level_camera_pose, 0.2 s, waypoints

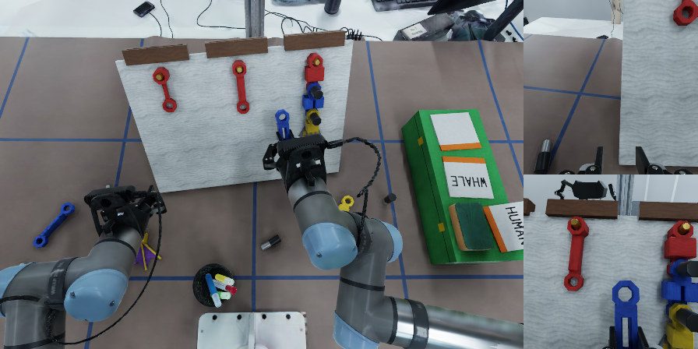R 63 598 313, -17 46 87, 98 -3 21, 24. L -279 679 203, -11 66 74, 99 -1 16, 38. Camera 797, 1 94 35, 100 -2 0
R516650328483546587598497521024 L430670301489566574599499516038

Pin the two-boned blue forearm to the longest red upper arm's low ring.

R501655333487540591599499514008 L410682293485569571597499522044
